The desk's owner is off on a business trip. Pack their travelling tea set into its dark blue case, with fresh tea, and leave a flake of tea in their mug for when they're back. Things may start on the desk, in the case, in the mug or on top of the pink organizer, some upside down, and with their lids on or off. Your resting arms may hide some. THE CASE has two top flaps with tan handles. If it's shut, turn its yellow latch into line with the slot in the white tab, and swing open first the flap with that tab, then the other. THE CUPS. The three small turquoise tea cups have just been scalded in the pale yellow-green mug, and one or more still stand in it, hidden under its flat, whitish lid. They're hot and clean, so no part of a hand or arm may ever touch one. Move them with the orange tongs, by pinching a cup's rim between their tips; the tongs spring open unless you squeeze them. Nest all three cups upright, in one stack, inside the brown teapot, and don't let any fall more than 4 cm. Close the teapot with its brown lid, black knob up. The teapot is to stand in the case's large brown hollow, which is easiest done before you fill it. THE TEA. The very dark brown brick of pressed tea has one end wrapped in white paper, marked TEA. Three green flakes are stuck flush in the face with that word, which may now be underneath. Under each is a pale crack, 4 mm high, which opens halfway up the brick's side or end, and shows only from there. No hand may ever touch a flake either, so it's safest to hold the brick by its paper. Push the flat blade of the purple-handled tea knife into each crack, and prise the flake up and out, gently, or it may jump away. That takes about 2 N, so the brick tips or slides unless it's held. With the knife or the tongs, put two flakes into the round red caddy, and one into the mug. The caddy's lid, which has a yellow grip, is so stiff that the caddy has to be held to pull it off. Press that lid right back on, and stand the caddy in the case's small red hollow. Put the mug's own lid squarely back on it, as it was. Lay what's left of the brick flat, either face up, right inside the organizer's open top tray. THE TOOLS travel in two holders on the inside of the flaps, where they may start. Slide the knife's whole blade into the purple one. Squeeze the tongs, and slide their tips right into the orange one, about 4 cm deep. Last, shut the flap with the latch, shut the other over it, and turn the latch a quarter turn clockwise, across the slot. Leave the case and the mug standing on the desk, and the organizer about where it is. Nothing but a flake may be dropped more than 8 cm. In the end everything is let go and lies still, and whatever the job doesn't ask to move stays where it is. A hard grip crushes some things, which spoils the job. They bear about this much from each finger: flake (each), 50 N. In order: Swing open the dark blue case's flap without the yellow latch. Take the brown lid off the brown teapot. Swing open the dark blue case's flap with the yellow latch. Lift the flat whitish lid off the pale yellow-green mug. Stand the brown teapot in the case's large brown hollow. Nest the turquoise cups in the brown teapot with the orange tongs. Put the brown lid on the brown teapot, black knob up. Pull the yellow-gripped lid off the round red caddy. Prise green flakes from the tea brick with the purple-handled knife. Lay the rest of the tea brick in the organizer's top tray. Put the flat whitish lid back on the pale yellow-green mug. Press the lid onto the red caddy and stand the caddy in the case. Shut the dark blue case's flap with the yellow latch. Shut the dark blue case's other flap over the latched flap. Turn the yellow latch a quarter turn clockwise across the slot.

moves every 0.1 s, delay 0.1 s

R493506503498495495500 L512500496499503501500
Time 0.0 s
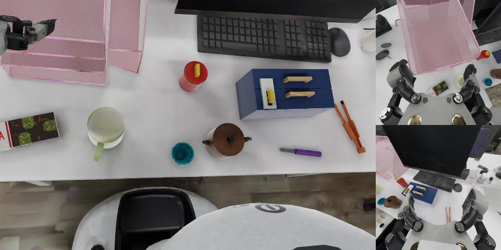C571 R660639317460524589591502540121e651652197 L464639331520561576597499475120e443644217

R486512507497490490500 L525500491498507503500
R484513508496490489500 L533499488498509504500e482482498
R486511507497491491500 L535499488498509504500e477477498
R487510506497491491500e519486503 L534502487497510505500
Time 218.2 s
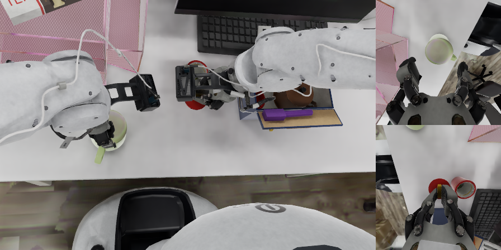C571 R553690316462593498498501600009e610565287 L502685295515599506529501404092e432584256

R505488517501506500492
R508490522500508500492
R506492519501506500492
R506499517501505500492
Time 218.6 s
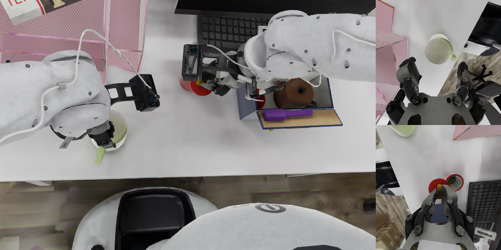C571 R555685323462592503508500600009e613563286 L502685295515599506529501404092e432584256

R506503518500506500492
R506503515500505500492
R505506510500504500492
R504507509499504500492
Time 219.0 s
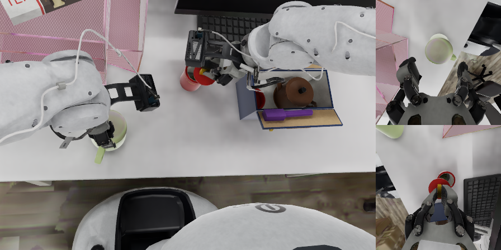C571 R557685329462592506514500599009e614564287 L502685295515599506529501404092e432584256

R505507508499504500492
R504506507
R503505505500502500492
R502505505500502499492
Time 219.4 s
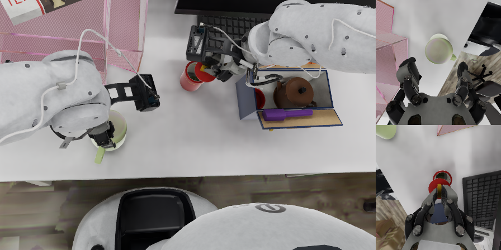C571 R558688332462592507518501598009e614567288 L502685295515599506529501404092e432584256

R502504505500502499492
R502504505500502500492e506506503
R502504504e506506502
R501503502
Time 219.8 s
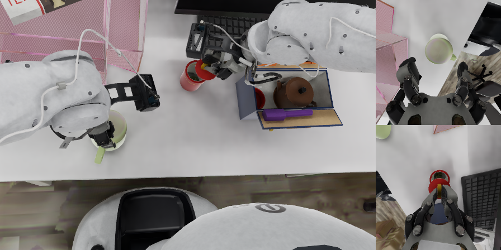C571 R559689334462592507521501598009e614569289 L502684295515599506529501404092e432584256

hold
hold
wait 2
R493503502
R488505502
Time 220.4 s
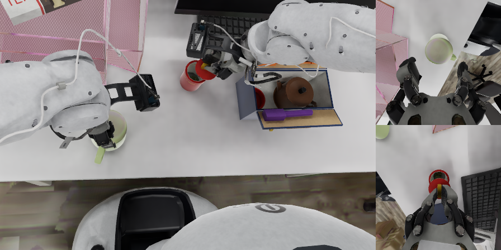C571 R559690335462592508521501598009e615570289 L502684295515599506529501404092e432584256

R488505501
R493506500
R496508500
R498506499
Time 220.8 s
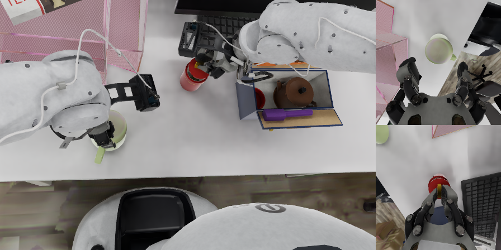C571 R555692335462592508521501598009e612572290 L502684295515599506529501404092e432584256

R499505500
R499506501
R499506500
R500506499
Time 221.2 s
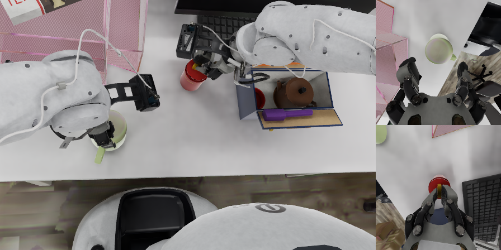C571 R555694335462592507521501598009e612574291 L502684295515599506529501404092e432584256

R501507500
R501506499
R501504500
R500502499
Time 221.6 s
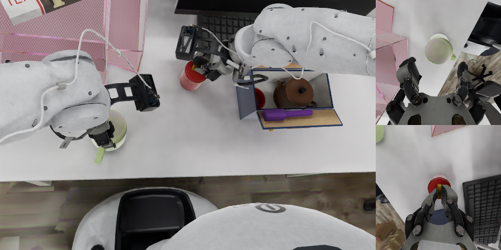C571 R555696336462592508521501598009e611575291 L502684295515599506529501404092e432584256

R500502499
R500502499
R500502498
R501502498
R501502499
R501502499
R501502498
R501502498
R501502499
R501502499
R501502499
R501491498
R502480498
R509470496
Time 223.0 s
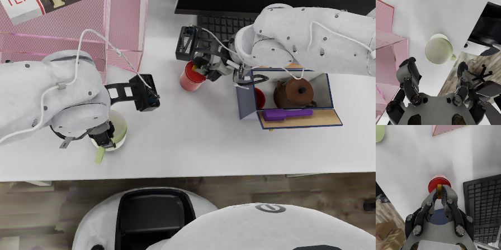C571 R555694335463592507521501598009e612573290 L502684295515599506529501404092e432584256

R516466494
R525465490
R530463489501501500492
R534463491e535471478
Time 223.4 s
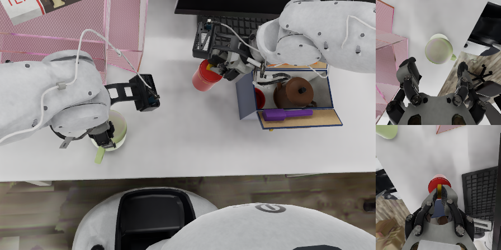C571 R563682331462592507521501598009e619563285 L502684295515599506529501404092e432584256

R535464491501502500492e537475476
R537468492
R538470492
R537478494
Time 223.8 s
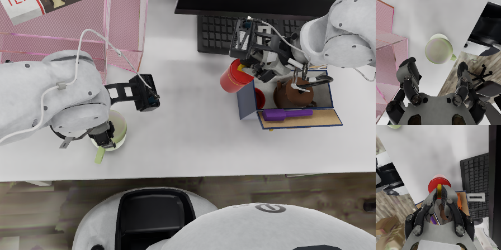C571 R577669327463592508523501597009e632553276 L502684295515599506529501404092e432584256

R532484496501502500492
R519491497
R516495498e517501491
R518497497e519503491
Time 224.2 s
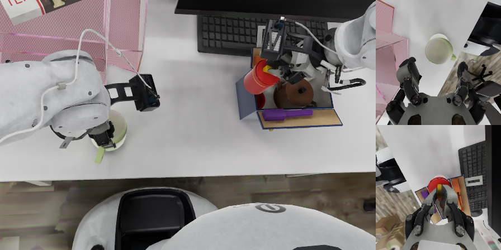C571 R589664325463593509524500597009e641549270 L502684295515599506529501404092e432584256

R514498498
R511499498
R510501498
R510501499500501501492
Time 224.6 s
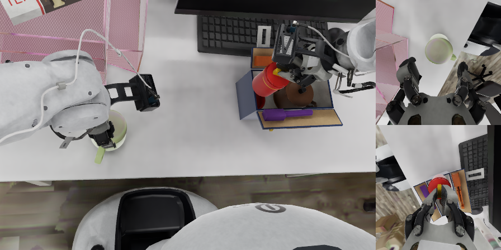C571 R595664324463593509524500597009e646550267 L502684295515599506529501404092e432584256

R508501499
R507501499
R506500499
R506500499
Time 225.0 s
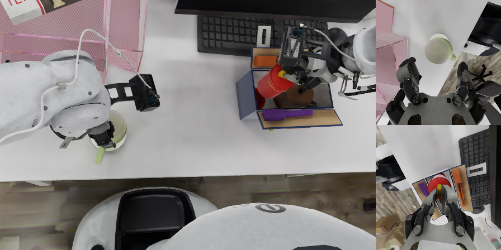C571 R598665324463592509525500597009e648551266 L502684295515599506529501404092e432584256

R506500499
R504500499
hold
hold
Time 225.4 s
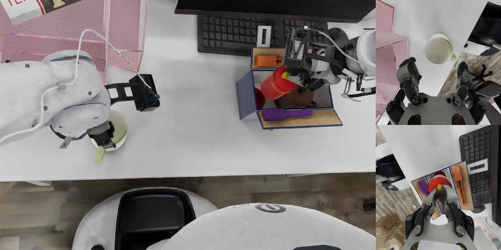C571 R600666324463592509525500597009e649552266 L502684295515599506529501404092e432584256

R499498500
R499498500
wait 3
R500508501
R501516503
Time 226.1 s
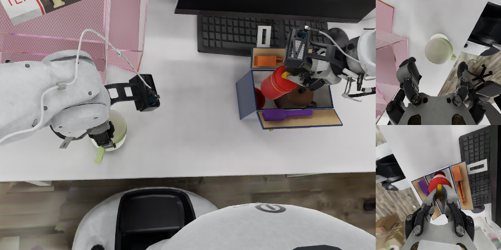C571 R600666324462592510525500597009e649552266 L502684295515599506529501404092e432584256

R501527502
R500531500
R500523498
R500519499
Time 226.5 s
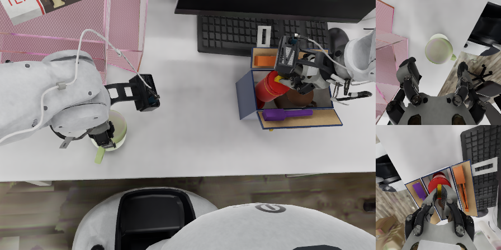C571 R600675324462592510525500597009e649557271 L502684295515599506529501404092e432584256

R499518501
R499518499
R499515499
R499512500e503510505
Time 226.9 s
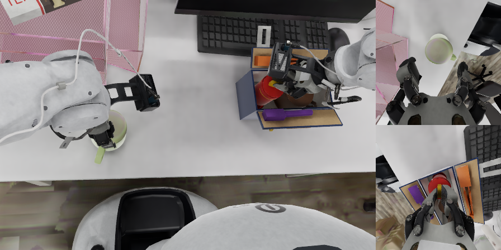C571 R600682324462592510525500597009e649561274 L502684295515599506529501404092e432584256

R500510500e503509504
R500508501
R500508501
R499508501
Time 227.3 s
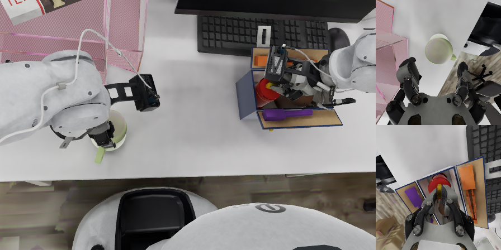C571 R600686324462592509525500597009e649564275 L502684295515599506529501404092e432584256

R499508500
R499505500
R500503500
hold
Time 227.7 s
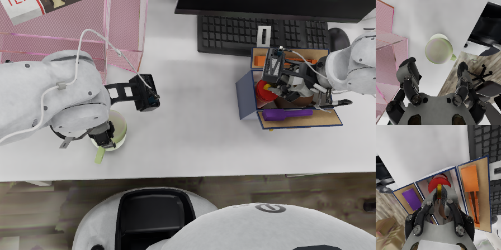C571 R600688324462592509525500597009e649565276 L502684295515599506529501404092e432584256

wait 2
R500502501
R500503501
R500505501
R500506500
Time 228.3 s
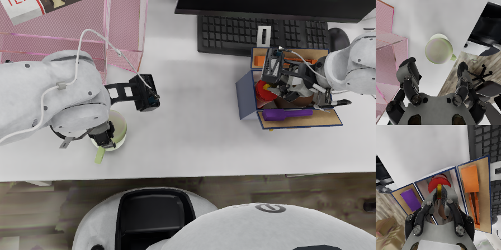C571 R600689324462592510525500597009e649566277 L502684295515599506529501404092e432584256

R500508500
R500509500
R500507500
R500506500
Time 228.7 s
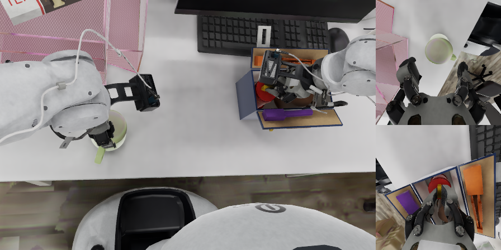C571 R600692324462592510525500597009e648568278 L502684295515599506529501404092e432584256

R500506500
R500507500
R500507500
R500505500
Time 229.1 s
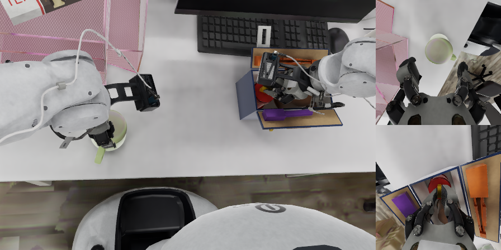C571 R600694324462592510525500597009e648569279 L502684295515599506529501404092e432584256

R500502500
R500502499
R500502499
R501502499
R501502499
R500502499
hold
R501502499
R501502499
R501502499
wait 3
R500502499499501499518 L507501501500500497500
R500502499499501499518 L515502501500500495500
R501501499500500500514 L522503500500500492500
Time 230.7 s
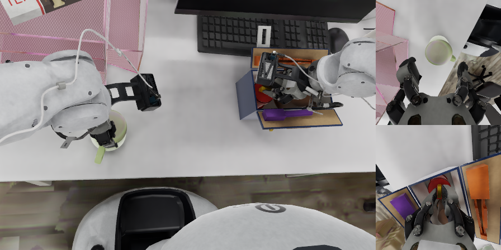C571 R600695325463592510525500597017e648570280 L504684295517598506529501404092e432584256

L527504500499500490500
L523504500499500492500
L519503500499500494500
R500487500 L517503500499500494500
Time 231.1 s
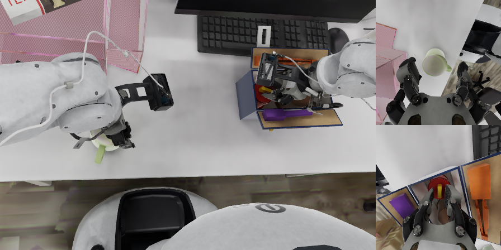C571 R600695324463592510525500597026e648569279 L513686295529596505529497404092e434586258

R500474500 L516503501500500495500
R500465502 L517503500500500494493
R501462501 L520503500499500493493e502513503
R501473502 L514503500499500495495e501512502
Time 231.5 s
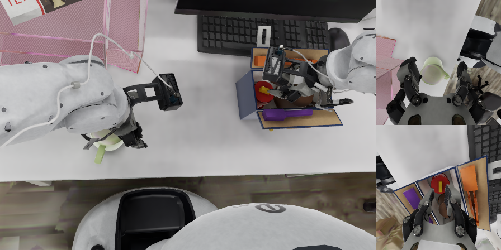C571 R600685324463592509525501597026e649564276 L520686296537593505529494404088e435589260

R504483501501495499500 L514502500499500495492
R508489498501490499500e509498492 L516502500500500494493
R512490499502486499500e512502492 L520503500500500493488
R513491499502484499500 L522504500499500492491
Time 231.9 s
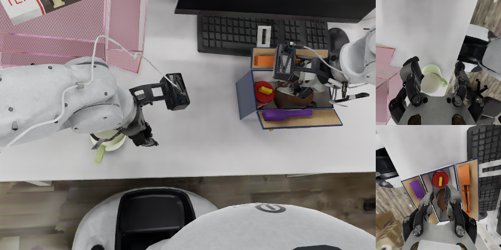C571 R602678323463593506515500599026e651560272 L527687296545589504528491404078e436592261

R514492499502483498500 L519503500499500493490
R514493499503482498500 L516503499499500495494
R513493500503482499500 L519503499499500494488
R513493500502482499500 L523503500499500492491
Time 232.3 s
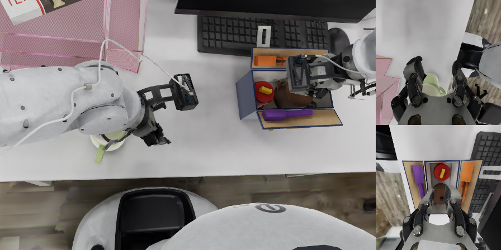C571 R608676322466594499488497599026e655561269 L535688296553585504527487405065e438595263

R513493500502482498500 L520503500499500492489e504515502
R512494499502482498500 L518503499499500493493e503515501
R511495499502482499500 L521503499499499492487
R511495500502482499500e492492502 L524503499500500491490
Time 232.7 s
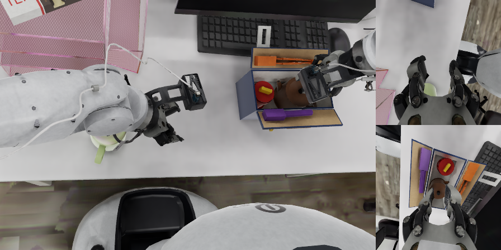C571 R613673321470595493461495592026e657562268 L543688296562578503526483405051e440600265

R511495499502482498505e485487505 L524504499499500492486
R515495499502481496505 L523504499499500492491
R513495500502481497500 L528504499499500490483
R512495500502482498500e487490503 L531505498499500488487
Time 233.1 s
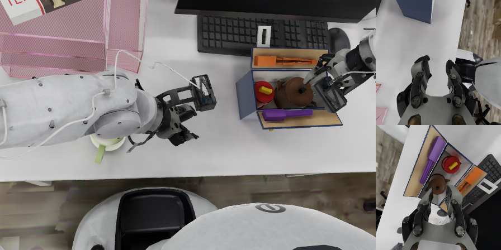C571 R618671320475596487436494577030e654560269 L553689296572569503524480405034e444606267

R511495500502482498500e485488503 L534506498499500487481e515528503
R514495500502481496500 L534507498498500487487e516531501
R512495500502482497500 L533507498498500488487
R511495500502482498500 L531507498499500489493
